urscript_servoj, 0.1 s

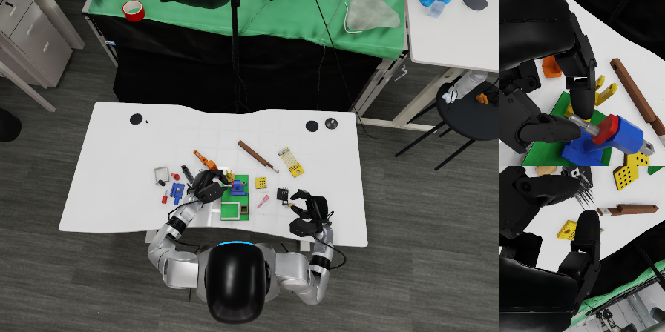R joints 21 -24 -19 -1 -22 -32 7, 227 -194 103, 34 62 -71, 89 3 45, 20, tips 4 72 132, 3 100 127, -42 45 65. L joints -18 34 -38 5 -2 15 7, 303 59 79, -5 -68 -73, -98 16 -9, 9, tips 16 -78 123, 15 -92 128, -36 -43 61. Camera -3 -33 1091, 36 0 -93, -2 -100 0
servoj([0.3682, -0.4112, -0.3288, -0.0119, -0.3871, -0.5556, 0.1251]) # right
rq_move(204) # right
set_thumb([0.004, 0.072, 0.132]) # right
set_index([0.003, 0.100, 0.127]) # right
set_middle([-0.042, 0.045, 0.065]) # right
servoj([-0.3091, 0.5990, -0.6565, 0.0936, -0.0359, 0.2626, 0.1299]) # left
rq_move(232) # left
set_thumb([0.016, -0.078, 0.123]) # left
set_index([0.015, -0.092, 0.128]) # left
set_middle([-0.036, -0.043, 0.061]) # left

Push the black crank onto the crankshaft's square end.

servoj([0.2924, -0.3296, -0.3346, 0.3951, -0.7619, -0.9284, -0.3965]) # right
rq_move(180) # right
rq_move(255) # left
set_index([0.014, -0.092, 0.128]) # left
